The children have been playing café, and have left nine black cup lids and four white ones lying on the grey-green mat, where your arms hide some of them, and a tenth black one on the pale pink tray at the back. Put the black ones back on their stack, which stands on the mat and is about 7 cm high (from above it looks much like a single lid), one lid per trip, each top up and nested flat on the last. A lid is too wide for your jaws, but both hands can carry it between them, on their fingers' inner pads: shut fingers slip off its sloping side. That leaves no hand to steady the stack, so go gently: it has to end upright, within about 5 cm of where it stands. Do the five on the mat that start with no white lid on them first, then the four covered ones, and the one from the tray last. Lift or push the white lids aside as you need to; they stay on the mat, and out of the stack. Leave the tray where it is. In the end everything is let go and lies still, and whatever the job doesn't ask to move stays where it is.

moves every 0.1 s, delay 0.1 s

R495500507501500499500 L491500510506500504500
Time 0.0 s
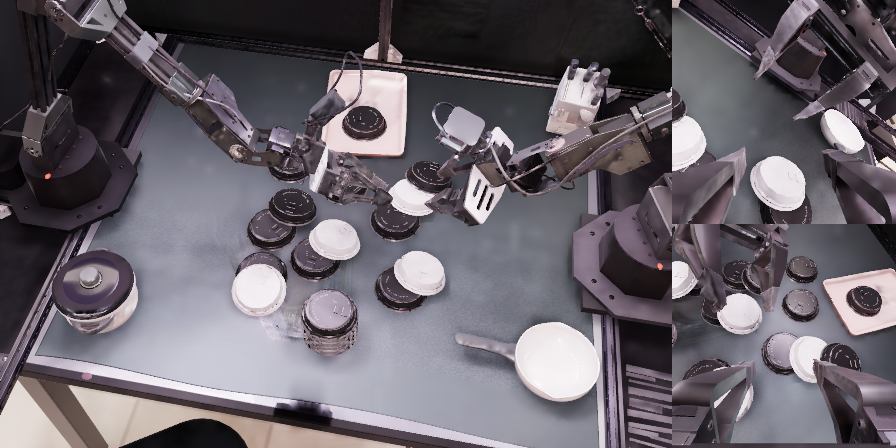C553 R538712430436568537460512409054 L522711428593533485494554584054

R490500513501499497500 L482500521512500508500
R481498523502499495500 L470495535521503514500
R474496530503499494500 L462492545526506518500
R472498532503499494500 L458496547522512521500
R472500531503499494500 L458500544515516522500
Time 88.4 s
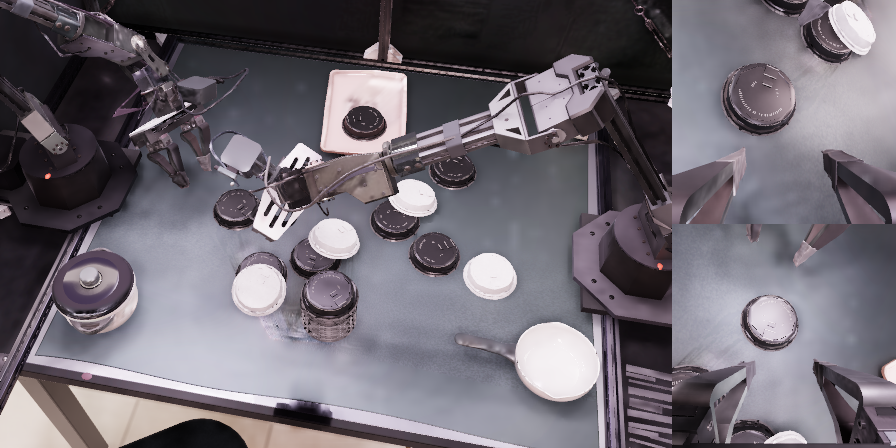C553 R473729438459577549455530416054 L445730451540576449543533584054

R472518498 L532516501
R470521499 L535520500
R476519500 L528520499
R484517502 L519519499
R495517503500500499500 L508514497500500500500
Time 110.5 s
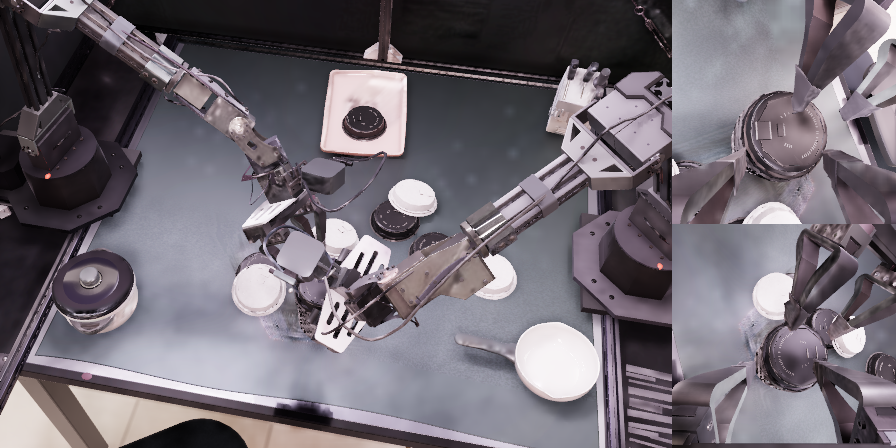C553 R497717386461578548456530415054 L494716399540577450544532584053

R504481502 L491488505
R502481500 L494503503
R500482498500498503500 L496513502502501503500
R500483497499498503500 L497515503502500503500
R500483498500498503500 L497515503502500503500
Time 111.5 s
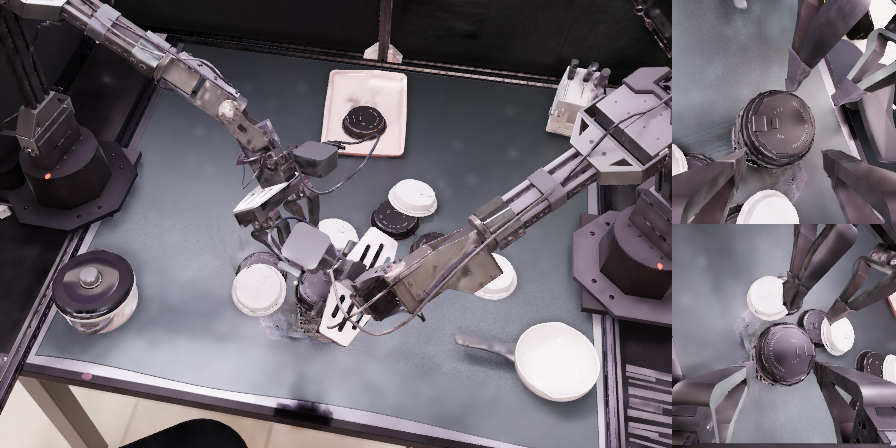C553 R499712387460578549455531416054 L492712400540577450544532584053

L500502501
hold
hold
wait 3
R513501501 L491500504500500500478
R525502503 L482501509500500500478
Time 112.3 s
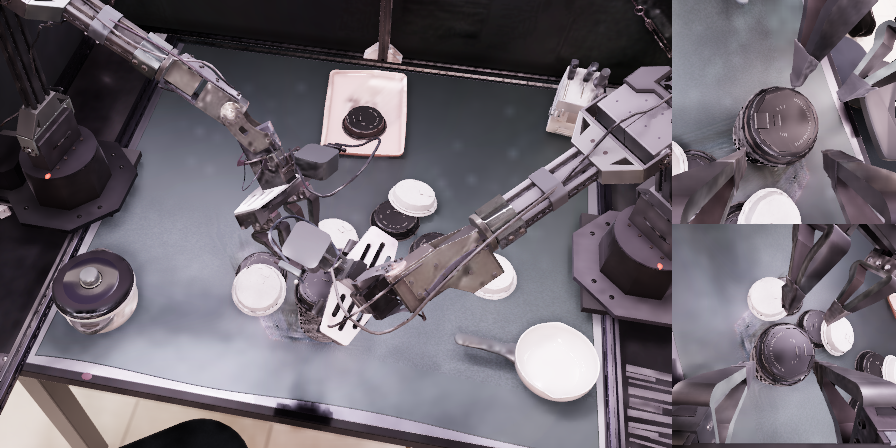C553 R500712387461578549455531416054 L491714400539578450543532584045

R541507518499503501500 L474501515501502498487
R551512532498506501500 L470501519502505497500
R548514541492519502500 L473504519508514497500
R541517545487530502500 L478505517513521497500
R532518546485536502500 L483506513516526496500
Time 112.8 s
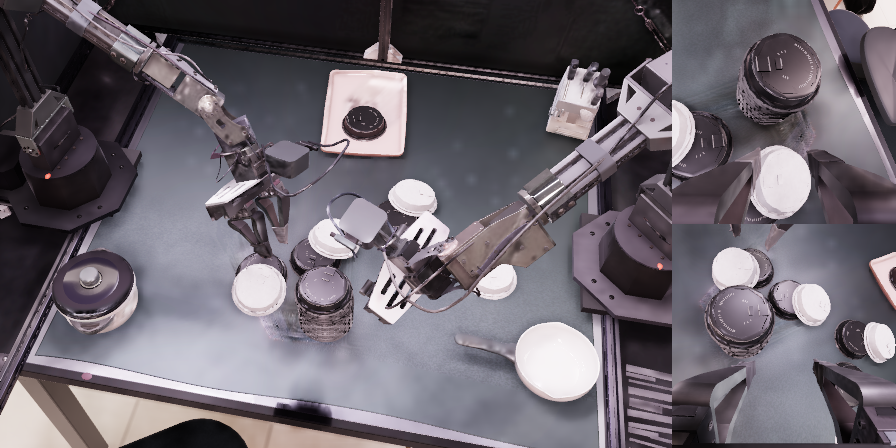C553 R518715398467581548439521424054 L479718407533582452556524579032

R528518544484538502500 L486506512517527496500
R524518539484537502500 L491505510517527496500
R522518537484537502500 L495505509517527496500
R519519536483538502500 L496507507517528497500
R516519536483538502500 L496508505517529497500
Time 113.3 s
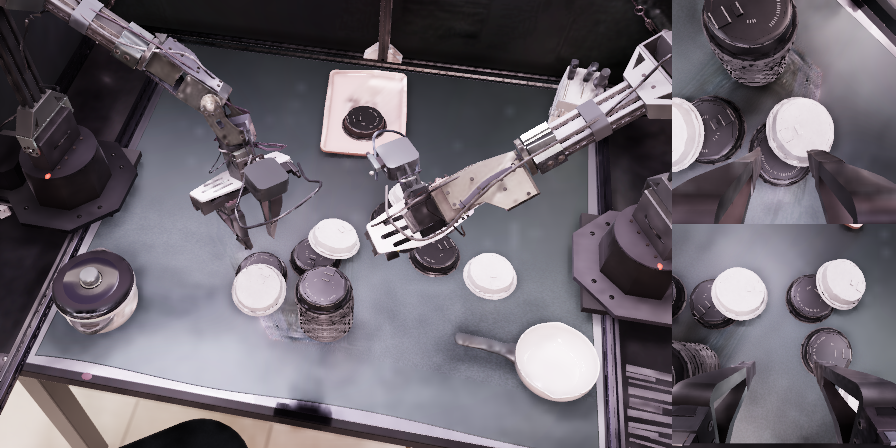C553 R527720415488591539406501467054 L474722413519592465584503554032

R513519535483538502500 L498509503517529497500
R511520533483538503500 L499509503517528497500
R508521532483538503500 L501510503517528496500
R506522532483537502500 L502511502517529496500
R501524529483535501500 L504512501516527497500
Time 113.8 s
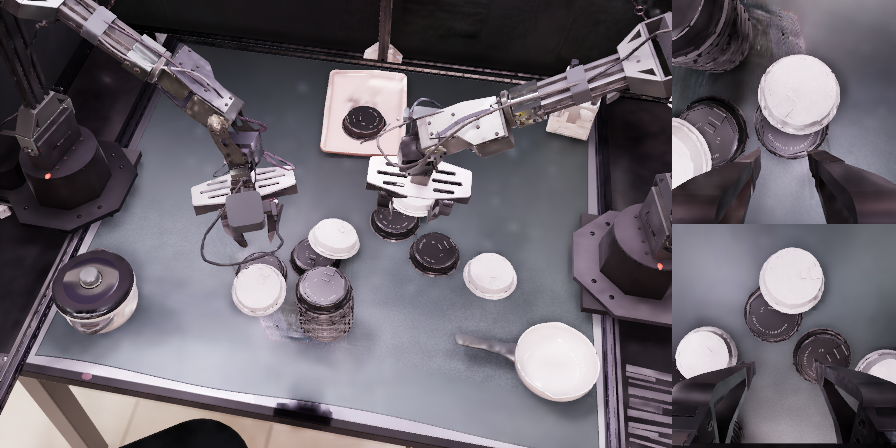C553 R531726430497598517403493524054 L473727416511598484599491512032

R495524527484533501500 L506512500514524497500
R491521521488526501500 L507510499511519497500
R489520516490520500500 L508509498509515498500
R492514507494511500500 L507504497505509498500
R497510503497506499500 L504501496502505499500
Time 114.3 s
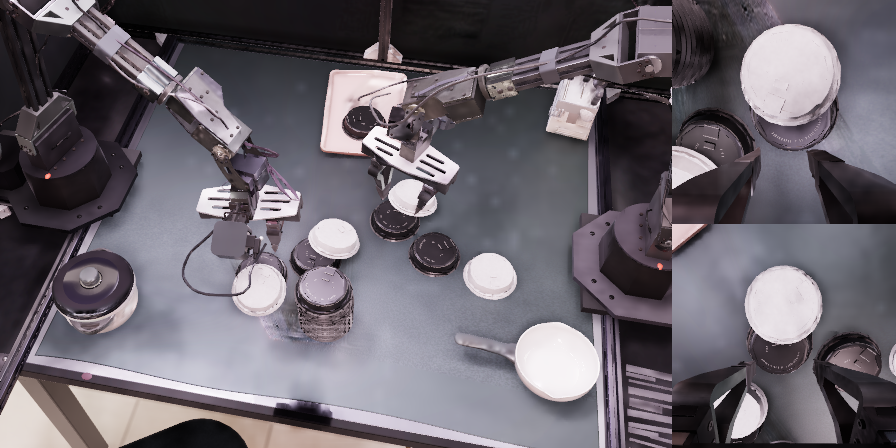C553 R527732439497600501418497557054 L474733418510599498598490485032

R499508501498503499500 L503498496
R500507501 L502498496
R501507502 L502497496
R501507501 L502497496
R501506501 L501498497
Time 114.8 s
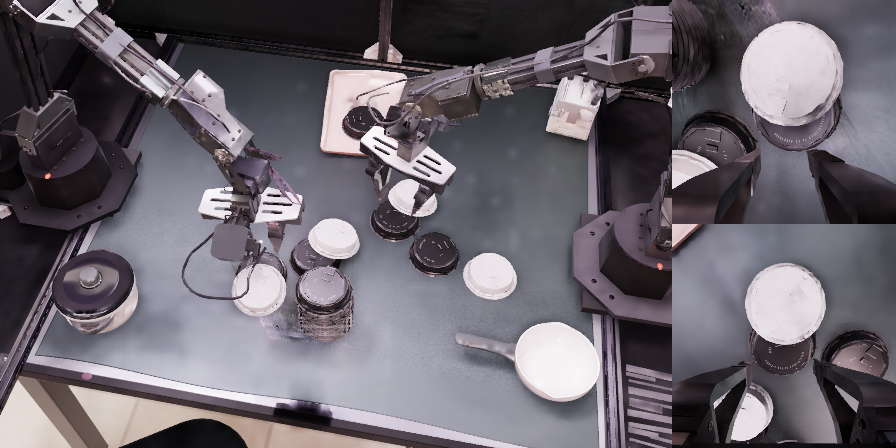C553 R527733439498600500419498558054 L475733418511599498598489483032

R500504501 L500499497
hold
hold
hold
hold
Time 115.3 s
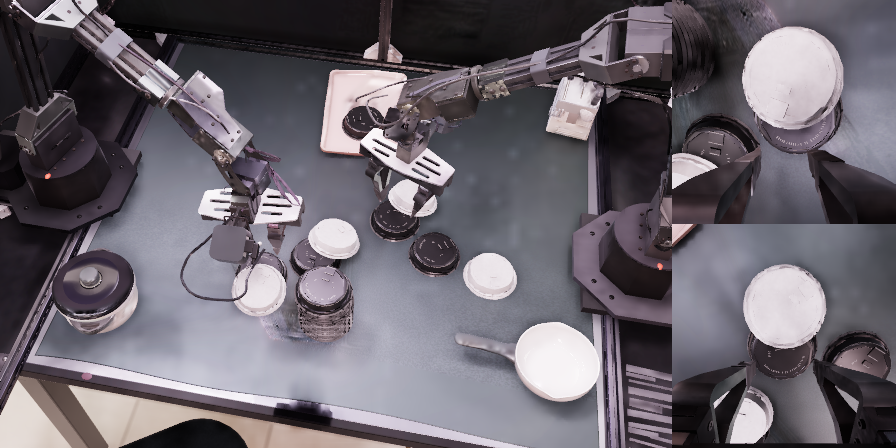C553 R527734439498600499419499559054 L475732417511599498598489482032

hold
R504509500500499499500 L499511501500499500500
R508519500501499498500 L497522501500498501500
R511516504 L497518494
R513509509 L496509487500499500500
R514509512 L495503482
R515512513 L497501479
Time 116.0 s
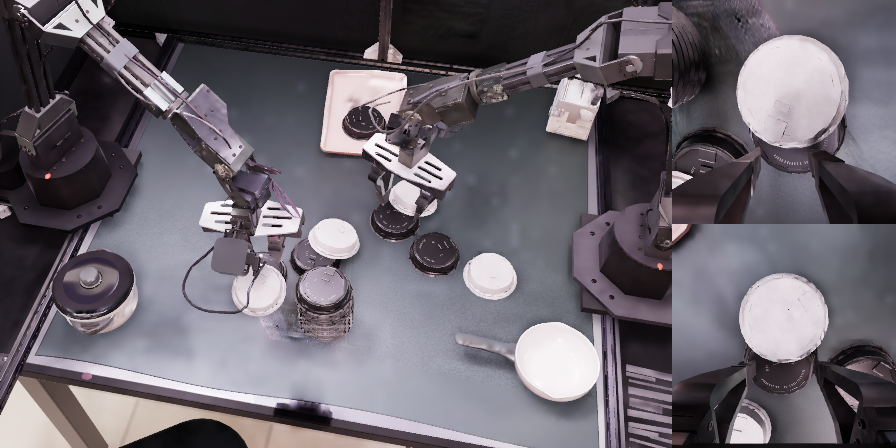C553 R529738442499600500419499559054 L474737413511599498598489483032

R515513512 L497500480
R515514512 L497500480
R517509514 L496500481
R518504514499500499500 L497500481
R515500513 L496508480
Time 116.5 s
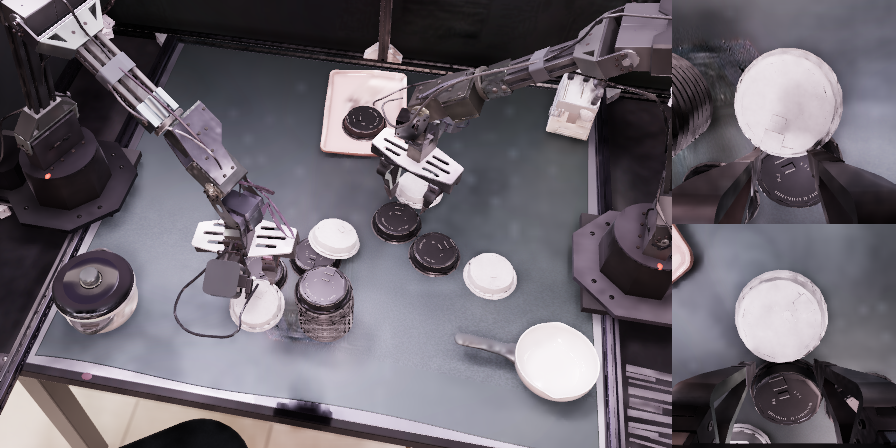C553 R534742448499600501419499558054 L473737404511599498598489482032

R514499512 L497516480
R513498511 L496512480
R513498512 L497505480
R506494506 L499496488499499499500
R499490501501500501500 L503489496
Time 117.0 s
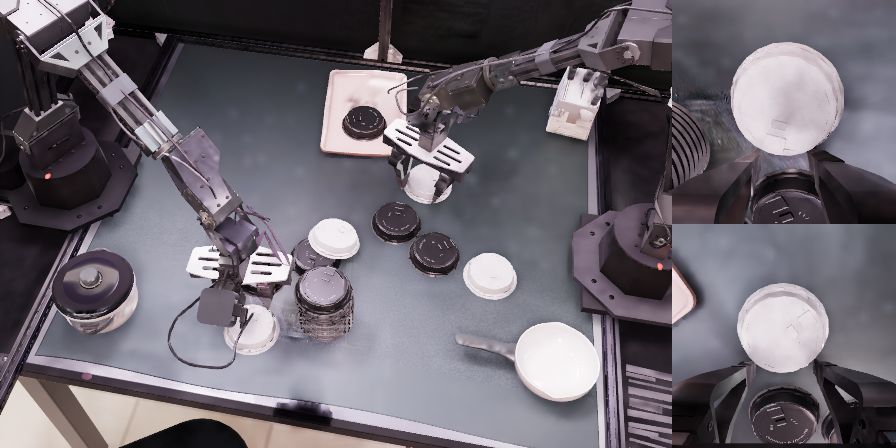C553 R538742454499600500419499559054 L471741396511599498598489482032

R496478497 L504477503
R493467494 L504467506498498499500
R494472495 L505464510495491499521
R497484497 L506469513493483499521
R498493498 L509475517489471500513
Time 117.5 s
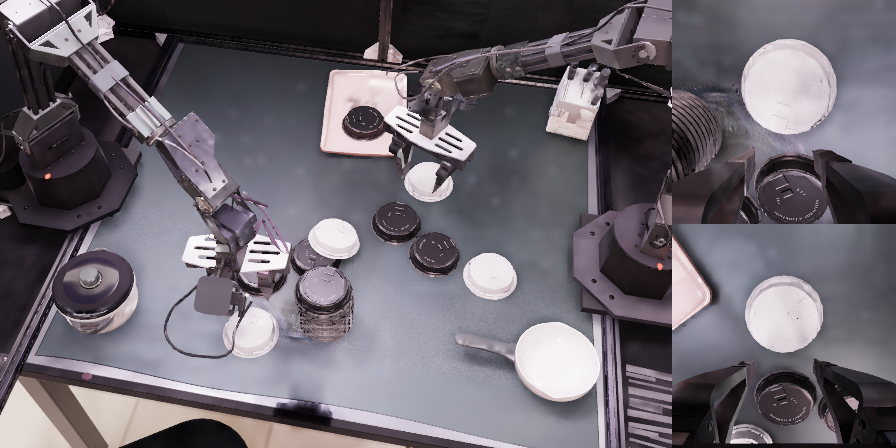C553 R537734453499600500419499558054 L472732398511599496599489490051

R499495499 L510479517486464500500
R499496499 L510490518485460501500
R499497500 L511498516485460501500
R500499500500501500500 L510509513486463500500
R500501499 L508518512487466500500
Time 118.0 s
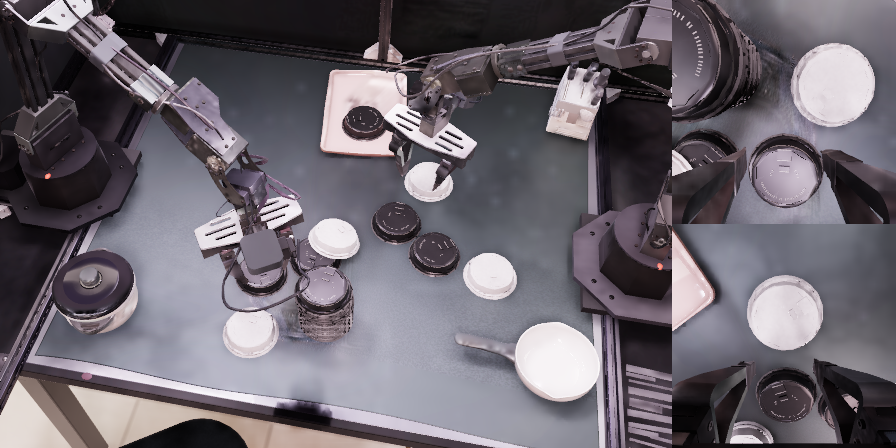C553 R537734453498600501419498558054 L477729404515597483588495548053

R501502500 L506521509490474500500
R501503501 L505524507492480500500
R501503500 L502518506496488501500
R501503500 L500510505498494501500
R502503500 L499505505499497501500
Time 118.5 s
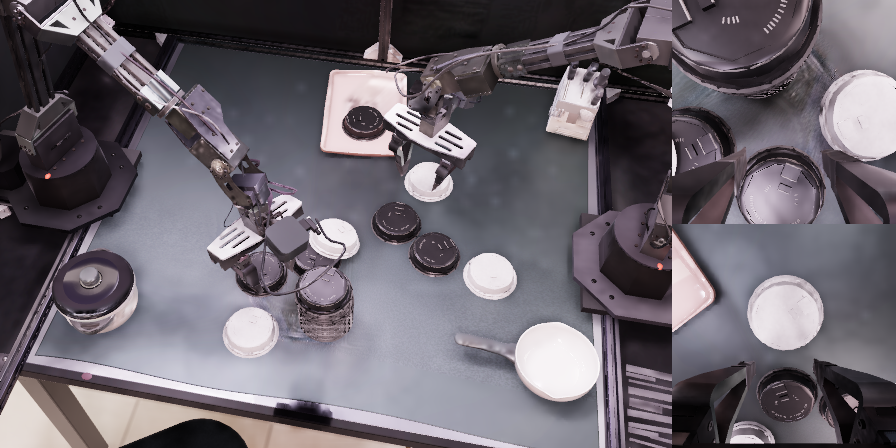C553 R537734453498600501419498559054 L479736405521595478573500569053

R502503500 L498504505
R501502501 L498504505
R501502500 L499503505
R501502500 L500502504
R502502500 L499502503
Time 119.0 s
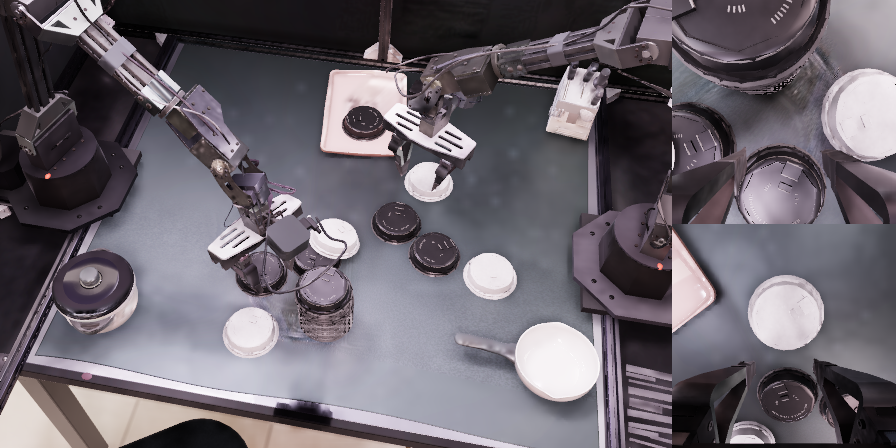C553 R537734453498600501419498559054 L479736406521595477572501570053

R502502500 L499501501
hold
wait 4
L500505501500500499500
L500510501500501498500
L494509508
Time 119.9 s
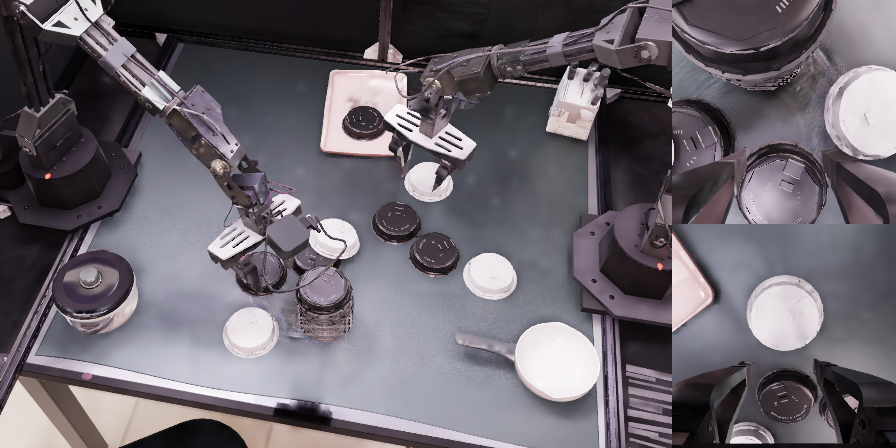C553 R537734453498600501419498559054 L479738406522595477571500570053

L487505514
L484501519
L484496519
L483496519
L483497519
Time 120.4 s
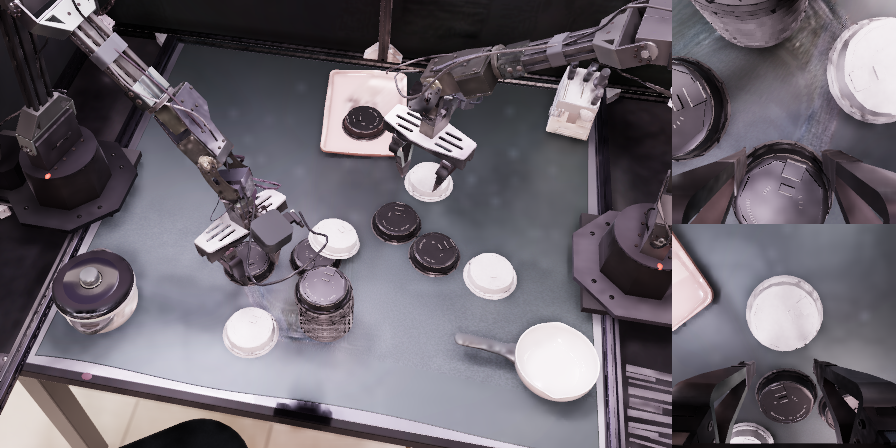C553 R537734453498600501419498559054 L471741414521595478572500569053

L482497520
L482497520500499500500
L491494511500500499500
L500490502
L505478496
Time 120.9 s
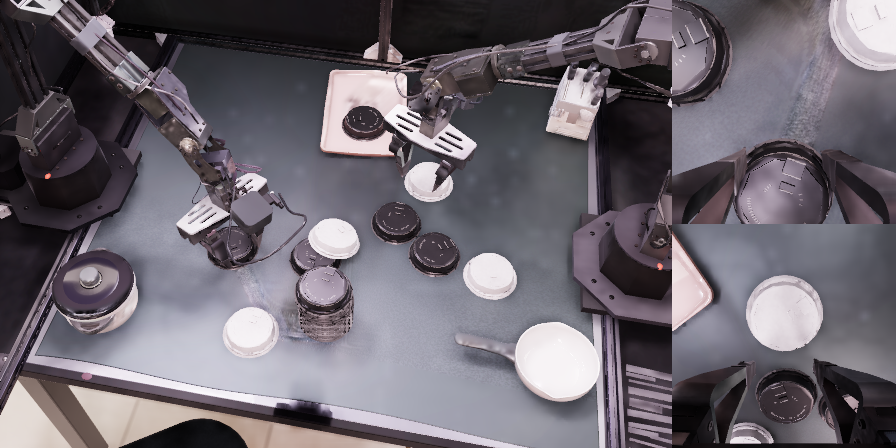C553 R537734453498600501419498559054 L465740420521595478572500570053

L506467494
R490498490498498500500 L500473502497498498500
R482497480497496500500 L492485509496497498500
R466489466496490501500 L483489519492492498500
R454483456496486502500 L477486526488488498500
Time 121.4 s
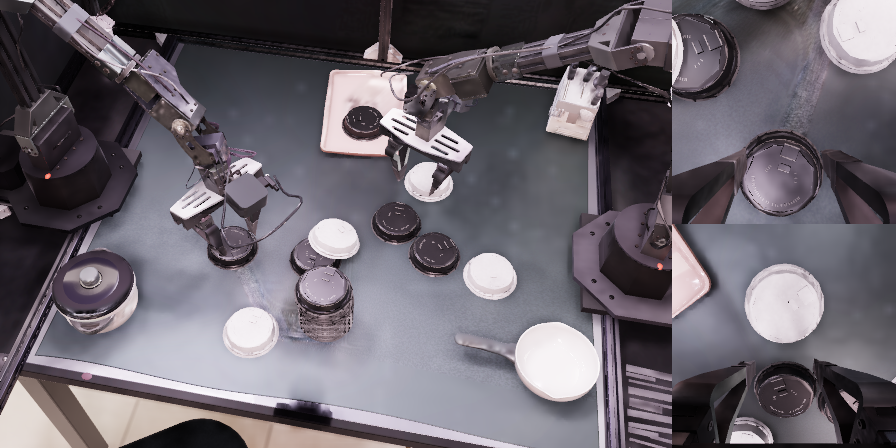C553 R532734448499600498417500556054 L462733422523594475569503572053

R449478450496483503500 L476481527485485498500
R448476449496482503500 L475481527484483498500
R448480450495481503500 L474482527483482498500
R448484450495480503500 L474483526482482498500
R453498455495482503500 L476491523482483498500
